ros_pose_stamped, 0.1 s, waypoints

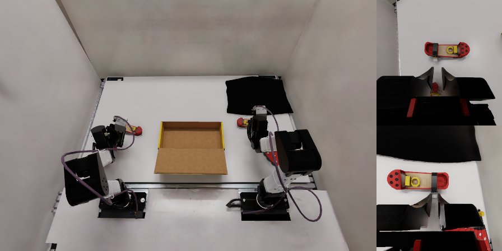R 357 -336 35, 81 -25 -53, -14 -96 24, 12. L 314 374 58, 87 -2 -49, -18 -94 -28, 24. Camera -209 2 946, 54 2 -84, 1 -100 -2
right_pose: {position: {x: 0.3571, y: -0.3358, z: 0.0354}, orientation: {x: 0.874, y: -0.005, z: 0.465, w: 0.142}}
right_gripper: {position: 0.0121}
left_pose: {position: {x: 0.3140, y: 0.3744, z: 0.0580}, orientation: {x: -0.851, y: 0.149, z: -0.498, w: 0.076}}
left_gripper: {position: 0.0238}

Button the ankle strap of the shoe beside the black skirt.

right_pose: {position: {x: 0.3676, y: -0.3349, z: 0.0382}, orientation: {x: 0.872, y: -0.007, z: 0.469, w: 0.138}}
right_gripper: {position: 0.0000}
left_pose: {position: {x: 0.3142, y: 0.3743, z: 0.0584}, orientation: {x: -0.850, y: 0.150, z: -0.499, w: 0.076}}
left_gripper: {position: 0.0236}
